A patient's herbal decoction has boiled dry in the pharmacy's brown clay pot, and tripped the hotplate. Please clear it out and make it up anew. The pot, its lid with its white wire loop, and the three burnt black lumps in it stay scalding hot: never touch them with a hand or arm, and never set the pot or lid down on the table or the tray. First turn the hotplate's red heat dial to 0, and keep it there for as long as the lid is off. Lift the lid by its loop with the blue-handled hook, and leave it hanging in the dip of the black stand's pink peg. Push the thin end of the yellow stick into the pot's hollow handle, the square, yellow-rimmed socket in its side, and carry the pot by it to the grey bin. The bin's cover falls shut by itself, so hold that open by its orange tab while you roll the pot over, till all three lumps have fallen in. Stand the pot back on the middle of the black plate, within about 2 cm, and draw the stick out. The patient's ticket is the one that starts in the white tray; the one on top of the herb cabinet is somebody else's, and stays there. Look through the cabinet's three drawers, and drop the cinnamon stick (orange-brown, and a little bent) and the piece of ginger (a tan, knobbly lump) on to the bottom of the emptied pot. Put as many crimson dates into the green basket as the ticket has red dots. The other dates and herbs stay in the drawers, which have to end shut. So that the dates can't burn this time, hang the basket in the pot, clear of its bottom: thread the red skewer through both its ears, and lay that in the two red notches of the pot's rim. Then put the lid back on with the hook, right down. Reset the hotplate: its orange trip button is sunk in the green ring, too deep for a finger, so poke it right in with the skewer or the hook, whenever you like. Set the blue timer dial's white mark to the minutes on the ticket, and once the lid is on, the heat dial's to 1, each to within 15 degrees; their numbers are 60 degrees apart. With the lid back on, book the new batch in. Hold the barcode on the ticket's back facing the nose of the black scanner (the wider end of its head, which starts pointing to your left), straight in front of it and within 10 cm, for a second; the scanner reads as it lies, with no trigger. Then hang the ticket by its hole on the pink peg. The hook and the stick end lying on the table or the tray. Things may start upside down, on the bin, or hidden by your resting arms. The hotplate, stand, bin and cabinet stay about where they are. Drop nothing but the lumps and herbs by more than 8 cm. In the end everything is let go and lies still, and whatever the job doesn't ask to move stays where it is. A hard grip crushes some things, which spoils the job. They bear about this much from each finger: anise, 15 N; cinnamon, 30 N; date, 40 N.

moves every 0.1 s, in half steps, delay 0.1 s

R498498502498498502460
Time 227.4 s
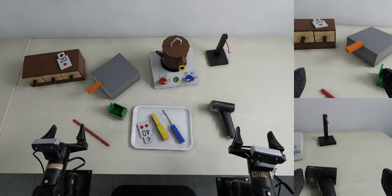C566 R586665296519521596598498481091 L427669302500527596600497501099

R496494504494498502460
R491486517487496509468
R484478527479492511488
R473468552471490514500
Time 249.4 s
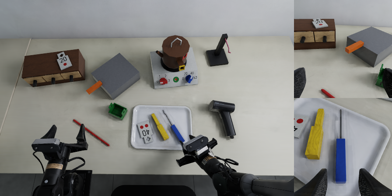C566 R533698295464565567587499548040 L427669302500527596600498501099

R480550527502498498500
R476556534
R472552536
R474540532
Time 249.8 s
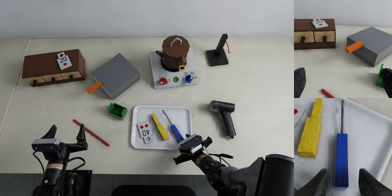C566 R530708300465566567587496550040 L427669302500527596600498501099

R480532527
R487520521
R491514519
R499510510500502500460
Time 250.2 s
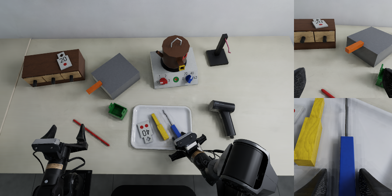C566 R527711303462563568586498550033 L427669302500527596600498501099

R502510506498502498460
R506510504498502498474
R508510503496502496482
R508510501496504496483
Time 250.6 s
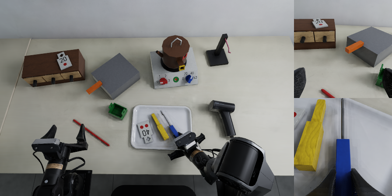C566 R527711303462563568586498551018 L427669302500527596600498501099

R508510501496504496482
R508510501496504496490
R508510501496504496490
R508510499
R508508499
R508508499
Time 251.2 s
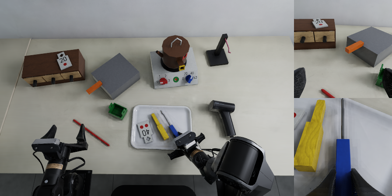C566 R526711304462563568586498550018 L427669302500527596600498501099

R508508498
R508508498
R508508498
R508500498
R508490498
R506462500
R504438502
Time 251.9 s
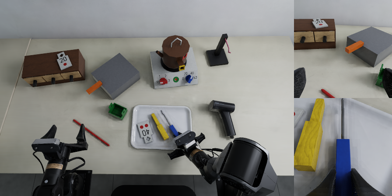C566 R527709303464566566587498550018 L427669302500527596600498501099

R479404511496500506490
R453382521493498512490
R418376527486490525490
R394380531482482533490
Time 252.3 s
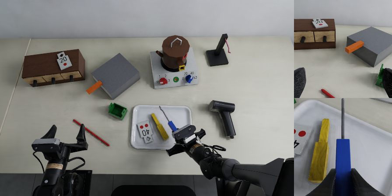C566 R521695305460567562586505550018 L427669302500527596600498501099

R395390549480484527490
R408394568481488517490
R449406581486496505490
R486438569492504497490
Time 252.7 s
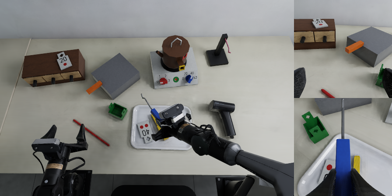C566 R505678315446568550580524554018 L427669302500527596600498501099

R517444585493514486490
R549440605497526478490
R574430622500536476490
R598434620506544476490
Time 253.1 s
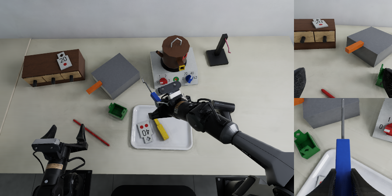C566 R510670330460576552588517544018 L427669302500527596600498501099

R609442613510548475490
R602462594513544477490
R591478580513540483490
R564490556511528489490
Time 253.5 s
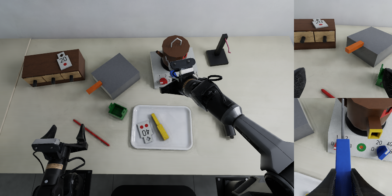C566 R528665346486578561598502520018 L427669302500527596600498501099

R543492539510518493490
R519490523508508498490
R505486514508502499490
R499484510508500501490
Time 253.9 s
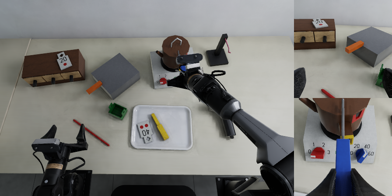C566 R534666350494577563599498512018 L427669302500527596600498501099

R497484508506500504490
R494484506506498504490
R494486506506498504490
R494486506506498504490
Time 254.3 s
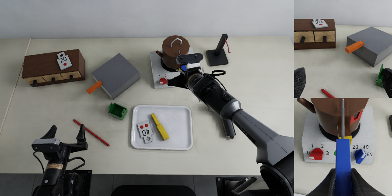C566 R534666350494577564599498512018 L427669302500527596600498501099

R494486504
R498490504
R498492502
R500492500
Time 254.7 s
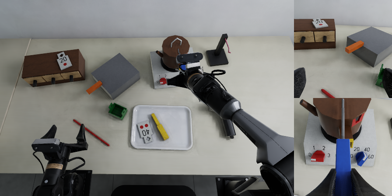C566 R533665351493576565599499512018 L427669302500527596600498501099

R500494500
hold
hold
hold
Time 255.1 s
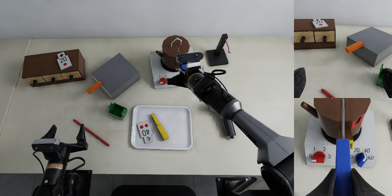C566 R533664351493575566599499512018 L427669302500527596600498501099

R498498506
R497496512504500500490
R492494533508500501490
R489498547512500503490
R489496555508500501490
R490492557
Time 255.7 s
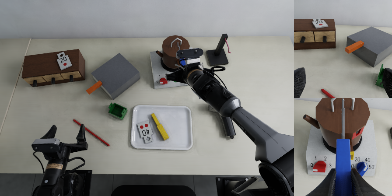C566 R531661359491570571599500512018 L427669302500527596600498501099

R494480538
R497474518
R500472502494500496490
R502474498492500497490
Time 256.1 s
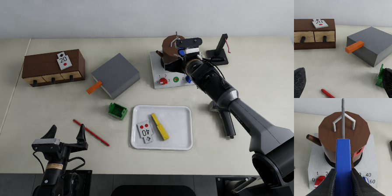C566 R530655363491569572599500512018 L427669302500527596600498501099

R502478496492500497490
R502480496494500498490
R502490496494500498490
R502498496494500498490
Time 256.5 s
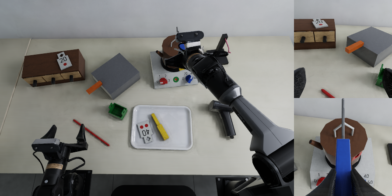C566 R530649363491569572599500512018 L427669302500527596600498501099

R502504496
R502508496
R502510496
R500510496
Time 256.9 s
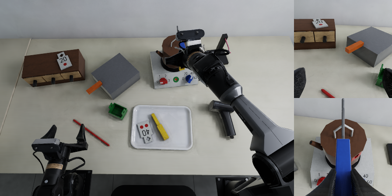C566 R531649363491570571599500512018 L427669302500527596600498501099

R500508498
R500506500
R500506500
R500506500
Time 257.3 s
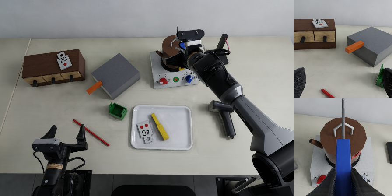C566 R531649362491571570599500512018 L427669302500527596600498501099

R500506500
R500504500
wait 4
R504502494498498500490
R509504487498496498490
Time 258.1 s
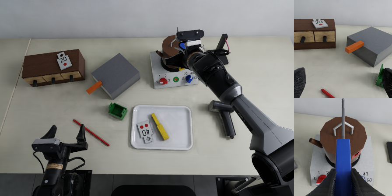C566 R531650362491571569599500513018 L427669302500527596600498501099

R522510471494488496490
R531510456492482497490
R533516452492480499490
R529524454494480500490
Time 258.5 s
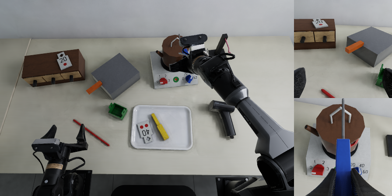C566 R536654355488577563598498521018 L427669302500527596600498501099

R516536469498486502490
R507542482502492502490
R500536494504496504490
R498530498506498504490
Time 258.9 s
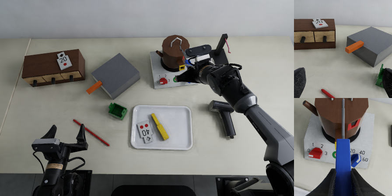C566 R538663352485578560597499526018 L427669302500527596600498501099

R498516500506500504490
R498508502506500504490
hold
R498494504
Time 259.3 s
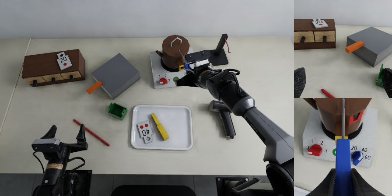C566 R538666351484578561597499526018 L427669302500527596600498501099

R498492502
R498492502
R500492502
R498492502
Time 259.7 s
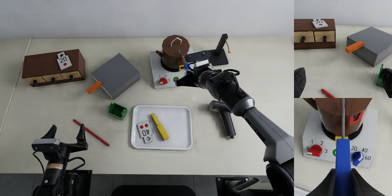C566 R538666352484577561597499526018 L427669302500527596600498501099

R498492502
R498494500
R500494500
hold
